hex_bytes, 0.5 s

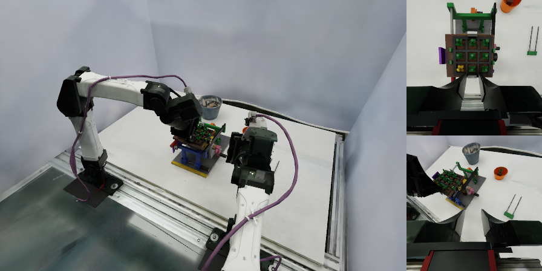R 106 492 519, -13 30 94, 98 19 8, 44. L -60 514 627, 33 71 62, 89 0 -46, 33. Camera 692, -1 63 77, 100 1 0

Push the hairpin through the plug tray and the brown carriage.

793A7F8BD54B4D89752AC8C57A66617D17A68CF9EF
